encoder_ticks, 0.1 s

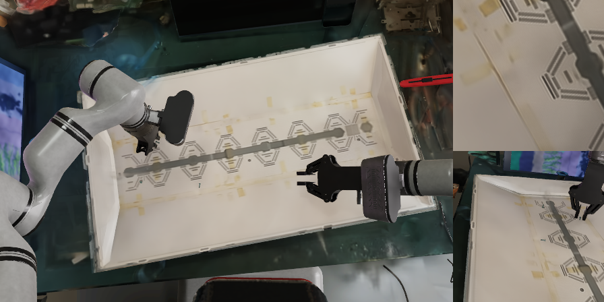R joints 10 89 -104 -91 -87 -69 90, 278 -102 108, 11 75 -66, 99 0 16, 13. L joints -51 -95 118 61 124 84 -111, 379 224 38, 3 5 -100, -95 30 -2, 13. Camera 152 14 867, 24 5 -97, 0 -100 -5
2157,3065,865,1017,1058,1267,3076,13,1466,970,3395,2747,3456,3005,786,13

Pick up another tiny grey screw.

2157,3065,865,1017,1058,1267,3076,13,1467,966,3396,2740,3458,3000,787,12
